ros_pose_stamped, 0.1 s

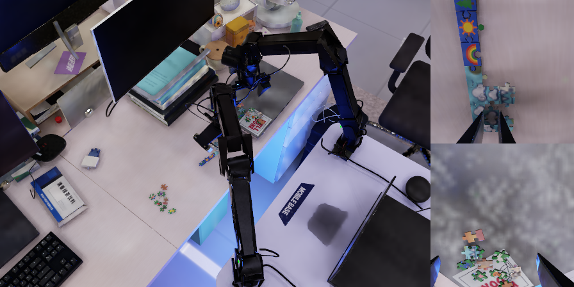R 372 -209 63, -2 -1 -100, -54 -84 2, 87. L 346 -28 22, 1 2 -100, 98 -19 0, 14. Camera -120 610 1219, 33 -43 -84, -79 -61 0
right_pose: {position: {x: 0.3716, y: -0.2088, z: 0.0630}, orientation: {x: 0.960, y: -0.279, z: -0.006, w: 0.008}}
right_gripper: {position: 0.0874}
left_pose: {position: {x: 0.3458, y: -0.0276, z: 0.0219}, orientation: {x: -0.770, y: -0.637, z: -0.010, w: 0.007}}
left_gripper: {position: 0.0137}

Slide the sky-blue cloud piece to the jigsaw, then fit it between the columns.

right_pose: {position: {x: 0.3717, y: -0.2087, z: 0.0630}, orientation: {x: 0.960, y: -0.279, z: -0.006, w: 0.008}}
left_pose: {position: {x: 0.3461, y: -0.0286, z: 0.0194}, orientation: {x: -0.770, y: -0.638, z: -0.004, w: 0.003}}
left_gripper: {position: 0.0102}
